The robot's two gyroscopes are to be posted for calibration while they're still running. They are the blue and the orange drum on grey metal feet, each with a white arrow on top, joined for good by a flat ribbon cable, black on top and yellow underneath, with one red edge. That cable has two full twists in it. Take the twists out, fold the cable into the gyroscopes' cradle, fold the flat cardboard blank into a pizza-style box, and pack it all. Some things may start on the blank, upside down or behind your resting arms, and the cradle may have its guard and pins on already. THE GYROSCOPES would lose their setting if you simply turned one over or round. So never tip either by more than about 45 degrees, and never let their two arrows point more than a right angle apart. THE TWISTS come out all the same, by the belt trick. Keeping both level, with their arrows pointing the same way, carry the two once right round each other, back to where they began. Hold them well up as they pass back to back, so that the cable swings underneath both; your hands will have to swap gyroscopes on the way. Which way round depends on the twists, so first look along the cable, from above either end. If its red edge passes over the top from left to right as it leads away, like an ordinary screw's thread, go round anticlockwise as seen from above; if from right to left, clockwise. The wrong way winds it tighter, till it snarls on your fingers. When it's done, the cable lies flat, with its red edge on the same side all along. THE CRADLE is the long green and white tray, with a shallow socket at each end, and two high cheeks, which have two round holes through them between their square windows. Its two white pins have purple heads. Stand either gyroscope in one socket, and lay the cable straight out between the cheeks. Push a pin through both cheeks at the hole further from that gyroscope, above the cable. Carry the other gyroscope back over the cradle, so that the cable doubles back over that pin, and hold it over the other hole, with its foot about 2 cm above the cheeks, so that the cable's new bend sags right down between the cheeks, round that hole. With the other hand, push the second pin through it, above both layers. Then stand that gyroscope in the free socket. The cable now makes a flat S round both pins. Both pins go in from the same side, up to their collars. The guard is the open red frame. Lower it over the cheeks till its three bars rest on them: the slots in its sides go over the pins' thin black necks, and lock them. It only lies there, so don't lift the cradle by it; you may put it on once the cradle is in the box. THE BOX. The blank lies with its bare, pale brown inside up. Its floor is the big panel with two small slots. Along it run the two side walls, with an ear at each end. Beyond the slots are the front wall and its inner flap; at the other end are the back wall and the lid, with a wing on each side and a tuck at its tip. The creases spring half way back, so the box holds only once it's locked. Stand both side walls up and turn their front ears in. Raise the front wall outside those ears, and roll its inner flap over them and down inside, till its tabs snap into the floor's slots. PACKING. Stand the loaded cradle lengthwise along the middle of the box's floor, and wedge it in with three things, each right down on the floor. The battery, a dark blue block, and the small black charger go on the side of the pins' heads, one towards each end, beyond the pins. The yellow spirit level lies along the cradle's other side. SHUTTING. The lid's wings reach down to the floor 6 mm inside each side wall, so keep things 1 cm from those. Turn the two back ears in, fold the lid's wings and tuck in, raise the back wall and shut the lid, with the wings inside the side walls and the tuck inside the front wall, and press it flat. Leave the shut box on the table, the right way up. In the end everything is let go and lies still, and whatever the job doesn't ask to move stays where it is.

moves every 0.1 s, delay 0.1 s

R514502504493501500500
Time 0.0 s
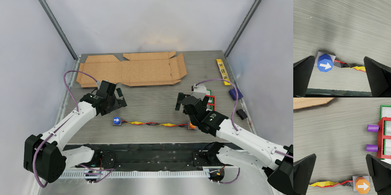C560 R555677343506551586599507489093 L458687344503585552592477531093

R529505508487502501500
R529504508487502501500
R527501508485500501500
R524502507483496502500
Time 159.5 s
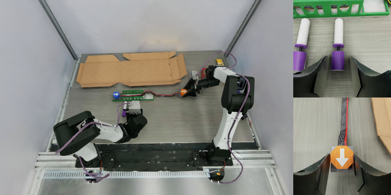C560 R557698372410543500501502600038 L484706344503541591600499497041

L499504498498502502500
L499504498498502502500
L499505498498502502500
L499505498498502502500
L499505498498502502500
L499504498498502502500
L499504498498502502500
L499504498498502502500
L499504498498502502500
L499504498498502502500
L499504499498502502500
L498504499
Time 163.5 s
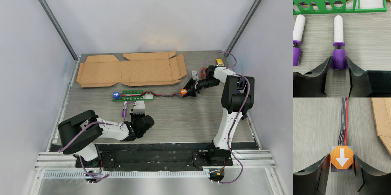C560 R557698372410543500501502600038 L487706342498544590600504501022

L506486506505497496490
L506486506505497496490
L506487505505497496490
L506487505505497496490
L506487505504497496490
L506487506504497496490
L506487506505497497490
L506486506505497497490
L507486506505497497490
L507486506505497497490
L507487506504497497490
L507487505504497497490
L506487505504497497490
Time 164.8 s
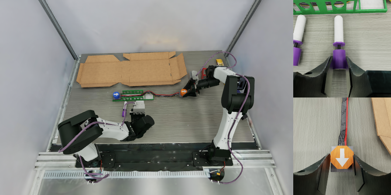C560 R557698372410543500501502600038 L487705343497544590600504501022

L506487505504497497490
L506487505505498497490
L507487505505498496490
L507487506505498496490
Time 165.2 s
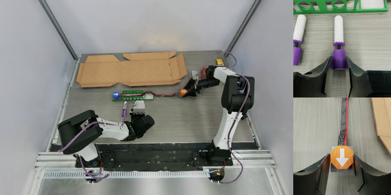C560 R557698372410543500501502600038 L487706343497544590600504502022

L507487506505498496490
L507487506505498496490
L506487505505498496490
L505487505506499496490
L503487505506500497490
L502488504506501497490
L499491502505501498490
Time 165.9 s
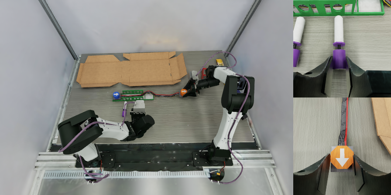C560 R557698372410543500501502600038 L488704343498542591600502501022

L498492501504500499490
L500491502504499499490
L501490502504499498490
L501490502503499498490
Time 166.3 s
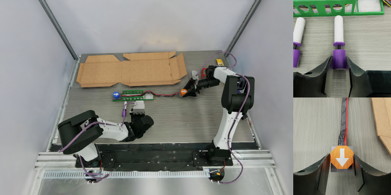C560 R557698372410543500501502600038 L487705343499542591600502500022

L501490502503499498490
L500491502503499499490
L500491502503499498490
L500490502503499498490
L500490502503499498490
L500491502503499498490
L500491502503499499490
L500490502503499498490
L500491502503499498490
L500491502503499498490
L500491502503499498490
L500491502503499498490
L500491502503499499490
L500491502503499499490
L500492501503499499490
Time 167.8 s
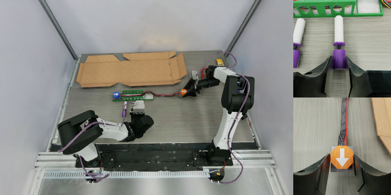C560 R557698372410543500501502600038 L487704343499541591600502501022

L500494501
L501495501
L501495500
L500495500
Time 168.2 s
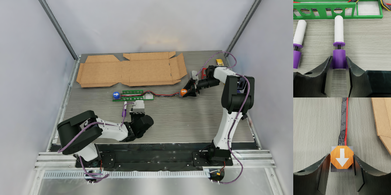C560 R557698372410543500501502600038 L487703344498540592600501501022

L500496500
L501496500
L501496500
L500496500
L500496500
L500496500
L500496500
L500496500
L500496500
L500497499
L500499499
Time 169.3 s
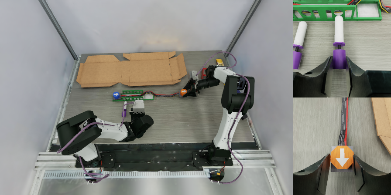C560 R557698372410543500501502600038 L487702344498539592600501502022

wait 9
L500501501
L500501502
L499500503
L499501504
L498501505
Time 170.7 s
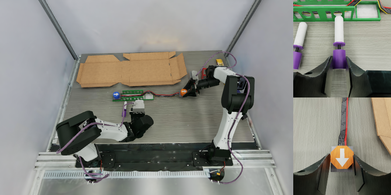C560 R557698372410543500501502600038 L488702344499538592600501501022

L498502505
L499502504
L498503504
L499503503
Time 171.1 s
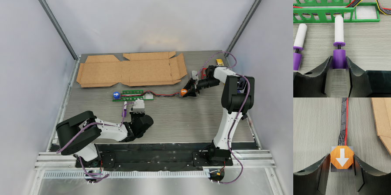C560 R557698372410543500501502600038 L488701344499538593600501501022

L499503503
L499503503
L499503503
L499503503
L499503503
L499503503
L499503502
L501503501
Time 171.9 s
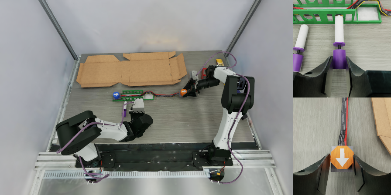C560 R557698372410543500501502600038 L487701345498538593600501502021

L503503499
L503503499
L503503499
L503503499
L503503499
L503503499
L503503499
L502503499
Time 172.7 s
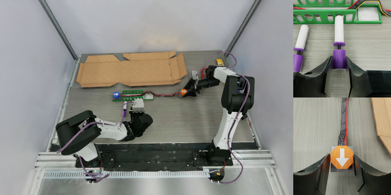C560 R557698372410543500501502600038 L487702345498538592600501502021

L501502500
L501502500
L501502500
L501502500
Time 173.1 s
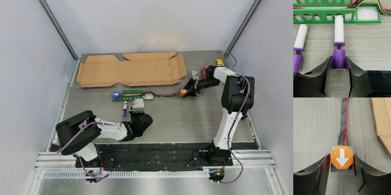C560 R557698372410543500501502600038 L487702345499539592600501501021

hold
hold
hold
hold
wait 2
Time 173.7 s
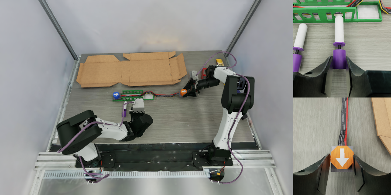C560 R557698372410543500501502600038 L487702345499539592600501501021

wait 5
L500499501
L500499503
L500499504
L499499505
L500499505
L500499505501499500490
L500499505
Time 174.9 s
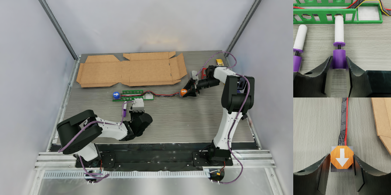C560 R557698372410543500501502600038 L487703346499539592600501501021

L500498505
L500497506
L500496506
L501497505
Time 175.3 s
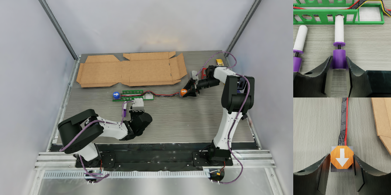C560 R557698372410543500501502600038 L487703347498539592600500502021

L501497504
L501498503
L501498503
L501498503
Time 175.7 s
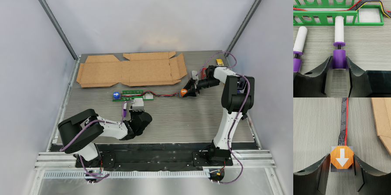C560 R557698372410543500501502600038 L487703347498538592600500502021

L501498503
L501498502
L501498502
L501498501
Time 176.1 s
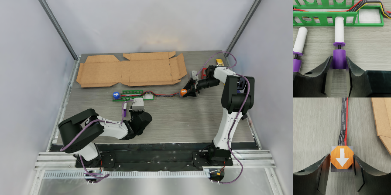C560 R557698372410543500501502600038 L487703348498538592600500502021

L501498501
L500498501
L500498501
L501498501
L501498501
hold
hold
hold
L501498501
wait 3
L500499503
L500499507
L500499510
L500499512
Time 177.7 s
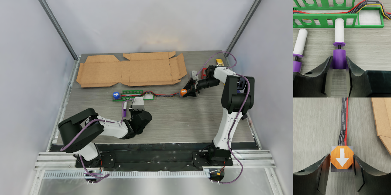C560 R557698372410543500501502600038 L487702349498539592600501502021

L501499512
L500499512
L501499512
L501499512
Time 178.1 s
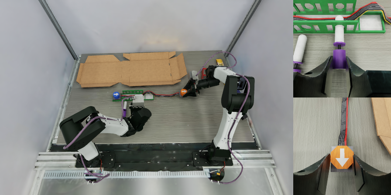C560 R557698372410543500501502600038 L487702353497539592600501502021

L501499512
L501499512
L501499509
L501499507
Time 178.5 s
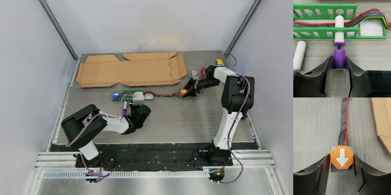C560 R557698372410543500501502600038 L486702356497539592600501502021

L501499505
L501499506
L501499507
L501500507
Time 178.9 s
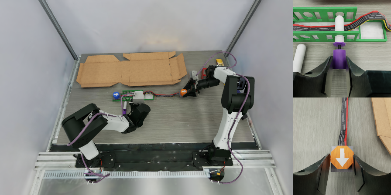C560 R557698372410543500501502600038 L486702358497539592600502502021

L501500507
L501500507
L501499507
L501499505
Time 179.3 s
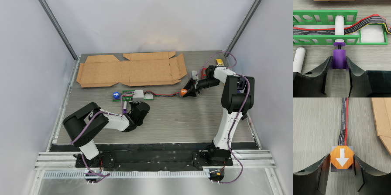C560 R557698372410543500501502600038 L486702360497539592600501502021

L501499503
hold
hold
hold
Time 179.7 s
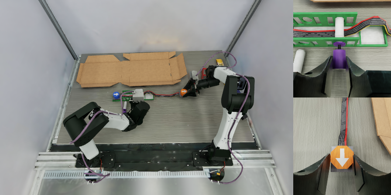C560 R557698372410543500501502600038 L486702360498539592600501502021

hold
hold
hold
L501500500500499499520
L501500500500499499520
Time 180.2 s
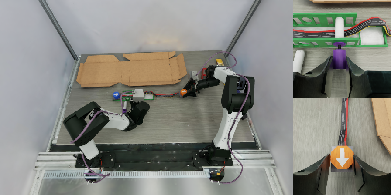C560 R557698372410543500501502600038 L486702361498539592600501502022

L500500500500499499518
hold
hold
L499502499
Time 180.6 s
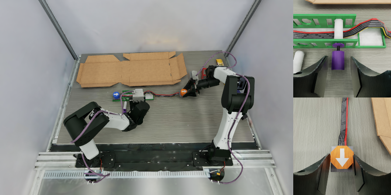C560 R557698372410543500501502600038 L487702361498538592600500502040

L499502499
L499490489
L498478480
L497473477
L486469473
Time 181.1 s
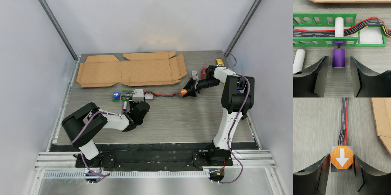C560 R557698372410543500501502600038 L487698358499539592600499501040

L473476471
L470490475498497504500
R491491501 L460505472497499506500
R482481502500499500490 L456516472495500507500
